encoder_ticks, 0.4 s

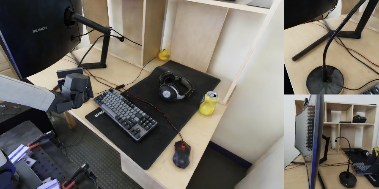R joints -1 92 42 23 -52 -23, 386 115 120, 56 78 -28, 81 -58 1, 72. Camera 90 -447 608, 63 43 -65, 59 -81 4
2033,3100,2521,2311,1451,1783,72

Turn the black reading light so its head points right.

2035,3158,2506,2339,1403,1747,72
